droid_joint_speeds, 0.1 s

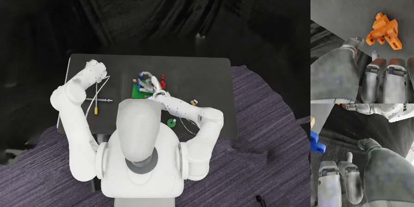R joints 56 -31 1 86 -35 -46 14, 503 29 145, 37 92 -10, -89 39 23, 28, tips -39 -80 197, -36 -115 195, -17 -77 100, 3 -78 93, 23 -84 83. L joints 110 -22 -69 63 0 -18 -32, 611 303 83, 18 -20 -96, 42 90 -10, 34, tips -46 73 199, -44 116 199, -20 75 101, 1 77 96, 18 80 85. Camera -9 -42 1240, 30 -2 -95, -2 -100 1

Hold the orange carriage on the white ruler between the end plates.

[0.00, 0.00, 0.00, 0.00, 0.00, 0.00, 0.00, 0.69, 0.000, 0.000, 0.000, 0.000, 0.000, 0.000, 0.000, 0.000, 0.000, 0.000, 0.000, 0.000, 0.000, 0.000, 0.000, -0.10, 0.03, 0.01, -0.11, 0.01, -0.01, 0.04, 0.62, 0.000, 0.000, 0.000, 0.000, 0.000, 0.000, 0.000, 0.000, 0.000, 0.000, 0.000, 0.000, 0.000, 0.000, 0.000]
